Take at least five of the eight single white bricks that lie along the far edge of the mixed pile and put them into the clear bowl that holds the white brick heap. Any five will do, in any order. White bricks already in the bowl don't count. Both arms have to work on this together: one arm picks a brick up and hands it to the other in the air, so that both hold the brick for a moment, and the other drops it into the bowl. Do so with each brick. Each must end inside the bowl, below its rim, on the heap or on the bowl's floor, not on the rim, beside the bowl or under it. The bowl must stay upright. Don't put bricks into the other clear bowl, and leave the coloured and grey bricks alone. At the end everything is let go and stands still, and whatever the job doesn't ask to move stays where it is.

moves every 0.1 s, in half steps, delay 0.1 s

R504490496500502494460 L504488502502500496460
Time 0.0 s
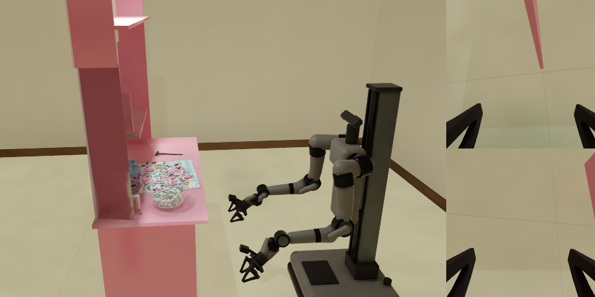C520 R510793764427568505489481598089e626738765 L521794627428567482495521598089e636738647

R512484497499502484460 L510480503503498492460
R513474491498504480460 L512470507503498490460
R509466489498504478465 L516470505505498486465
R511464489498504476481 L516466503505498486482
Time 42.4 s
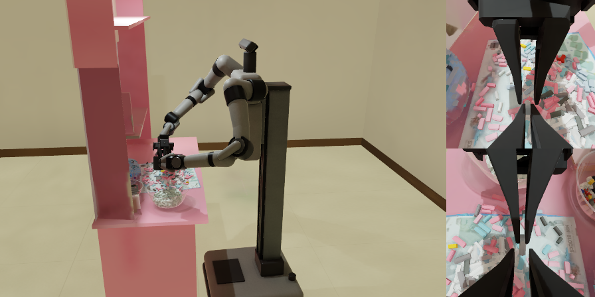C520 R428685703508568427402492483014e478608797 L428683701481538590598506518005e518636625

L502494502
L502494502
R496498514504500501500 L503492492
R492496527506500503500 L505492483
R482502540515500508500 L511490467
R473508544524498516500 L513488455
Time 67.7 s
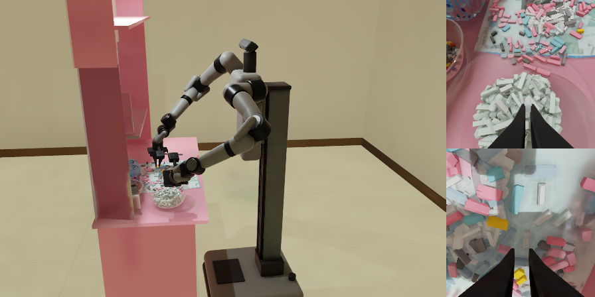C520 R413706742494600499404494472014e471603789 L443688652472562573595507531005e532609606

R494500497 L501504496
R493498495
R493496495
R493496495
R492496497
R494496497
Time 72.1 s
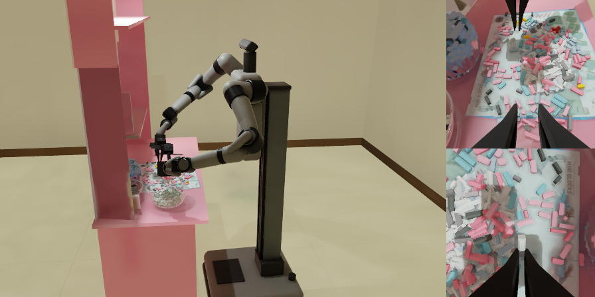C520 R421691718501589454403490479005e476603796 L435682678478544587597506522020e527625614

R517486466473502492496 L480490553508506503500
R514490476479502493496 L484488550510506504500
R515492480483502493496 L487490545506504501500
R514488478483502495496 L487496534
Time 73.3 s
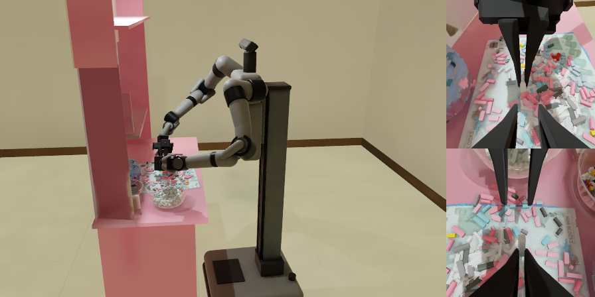C520 R427686705507571430402492482005e479609797 L430681697482537591598506517020e520635623

R506490487494500497496 L490498511
R506490487494500497496 L492498511
R504492490 L493498505
R501492494 L494498501
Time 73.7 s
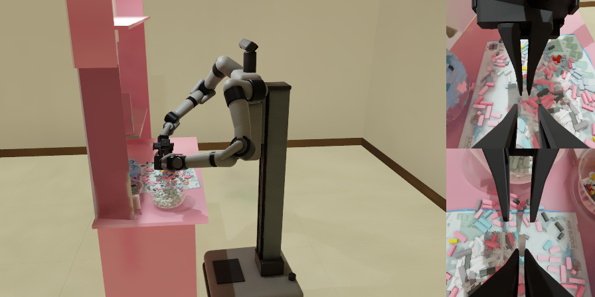C520 R428686704508569428402493482005e479610797 L430682698482537591598506517020e520636624

R501494496 L494496499
R501494496e506506503 L494494499
R501494496 L494496499
R504498499 L496496499
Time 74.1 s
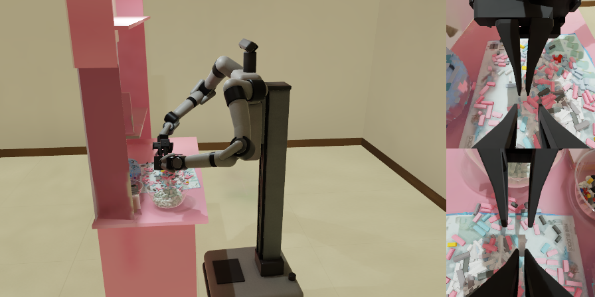C520 R427685703507568427402492483005e479610797 L429682698481537591598507518020e519636624

R504502503
hold
hold
hold
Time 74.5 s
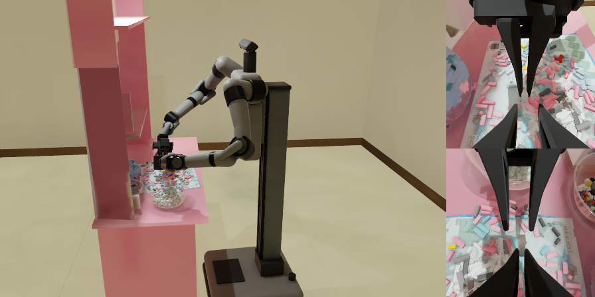C520 R427684703508568427402492483005e479611797 L429682698481537591598507518020e519635624

hold
hold
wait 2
L497498506
L494498511
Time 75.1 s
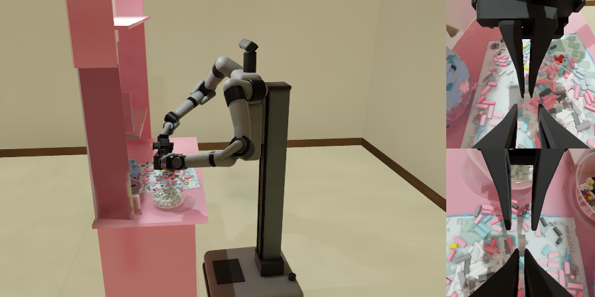C520 R428685703508568427402493482005e479611797 L429682698481537591598507518020e519635624

L494498513
L496500510
L496502510
L497502508
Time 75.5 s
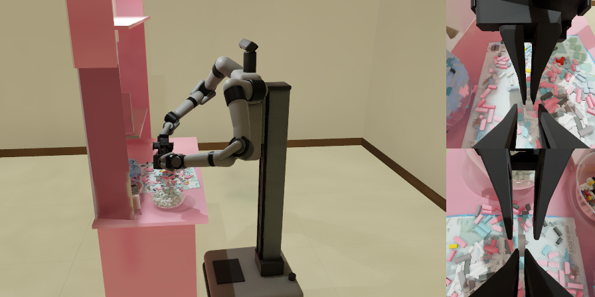C520 R428685703508568427402493482005e479611797 L428682700481537591598507518020e518636625

L497500506
L498498502500500502480
L500498500500500500480
L500498500500500500493
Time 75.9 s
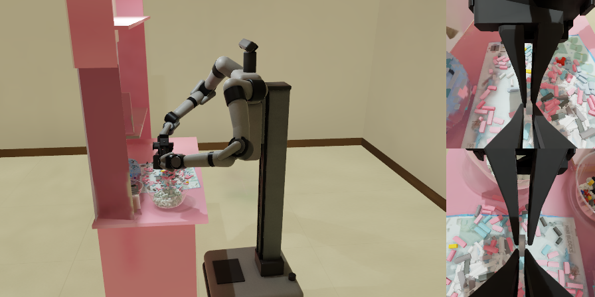C520 R427685703508568427402492482005e479611797 L428682701481537591598507518006e518637626

hold
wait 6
R500498502500500500514
R500498500500500500509
R500498500500500500507
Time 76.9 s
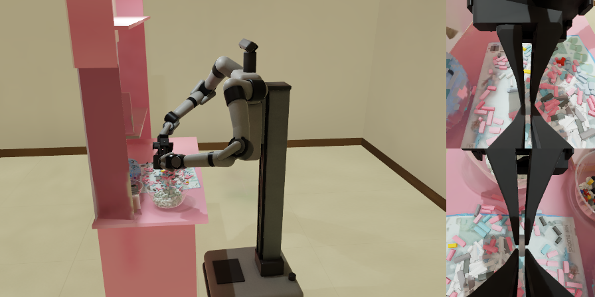C520 R427685703508568427402492482010e479611797 L428682701481537591598507518005e518637626

hold
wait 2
R499498508 L504494484
R500498514 L507490467
R502496527 L513490441496498499496
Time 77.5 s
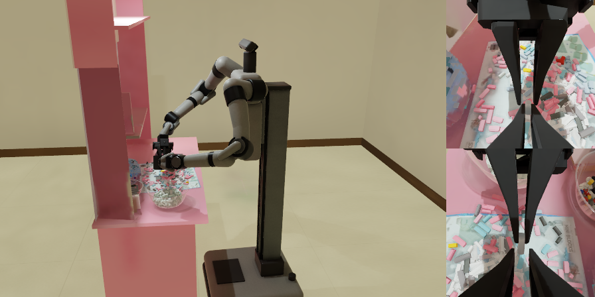C520 R427685704508568427402492482014e480610798 L428682700481538591598506518005e518636625

R503494533 L517490432494498499496
R502494527 L516494446
R504492525 L518502446492496497496
R508488526 L523504441491494495496
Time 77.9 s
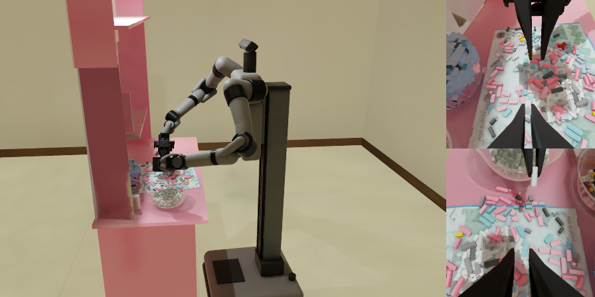C520 R428684708508568428402493482014e481608800 L429681688479542588598508520005e522630619

R507488531 L523506429487492494496
R507490533 L518510424484490496496
R510488530 L519512428484490496496
R512486528 L521514428484490496496
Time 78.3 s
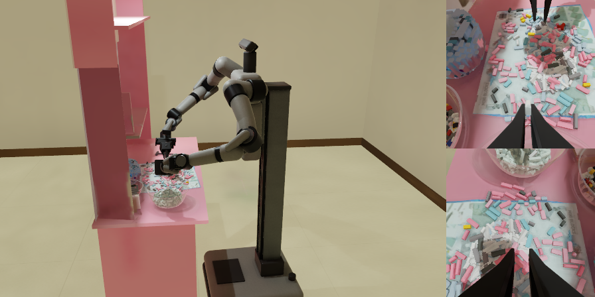C520 R430682714508568427402492482014e483605803 L433682674476550583597507523005e526622613

R510488528 L521516432486490496496
R510490526 L517514442488492496496
R509490522 L515512454490492496496
R506492515 L509506469494494497496
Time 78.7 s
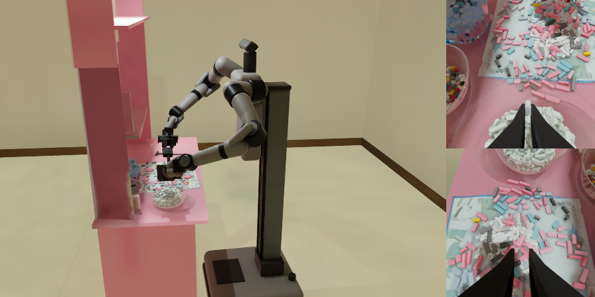C520 R433681719509568427402493482014e486601806 L437685660473560575595507529005e529616609

R504494513 L508506477
R502492510 L507508479498498500496
R503492509 L509510479
R503494509 L509512479496496497496
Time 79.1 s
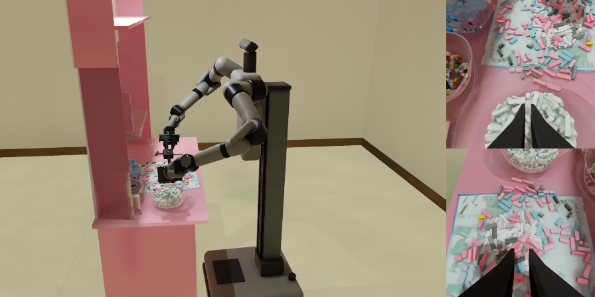C520 R434680720509568427402493482014e487599807 L437686657472561574595507530005e530614608

R503494507 L507510483
R501496506 L504506486
R499494506 L504508488
R501494506 L504512488498498500496
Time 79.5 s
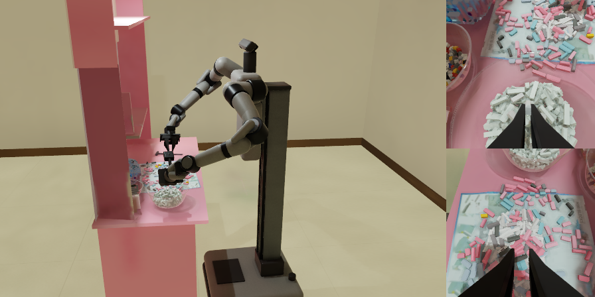C520 R434680721509568428402494482014e487598808 L438687655472562573595507531005e530613608

R501494506 L504512490
R499496504 L503508494
R500496502 L503504496
R498496500
